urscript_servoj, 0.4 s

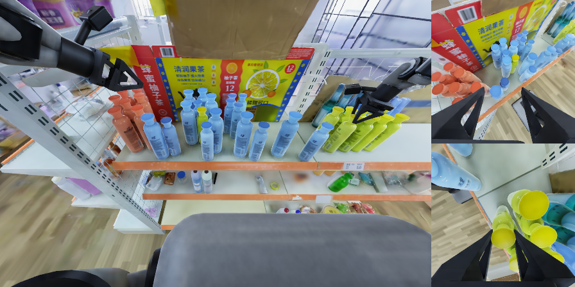R joints -65 65 -49 -64 5 11 -84, 515 -486 174, 5 14 -99, 91 -42 -1, 38. L joints -96 98 -74 -116 79 36 -32, 440 288 344, 63 -44 -64, -57 -82 0, 69. Torso joints 704. Base. Camera 66 60 494, 69 0 -72, 1 -100 0
servoj([-1.1263, 1.1363, -0.8576, -1.1171, 0.0791, 0.1884, -1.4725]) # right
rq_move(146) # right
servoj([-1.6668, 1.7080, -1.2908, -2.0237, 1.3820, 0.6249, -0.5573]) # left
rq_move(58) # left
set_torso([0.704])
set_base([0.000, 0.000, 0.0000])

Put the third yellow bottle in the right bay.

servoj([-1.1257, 1.1362, -0.8499, -1.1094, 0.0754, 0.1861, -1.4642]) # right
rq_move(255) # right
rq_move(56) # left
set_base([0.000, 0.000, 0.0001])
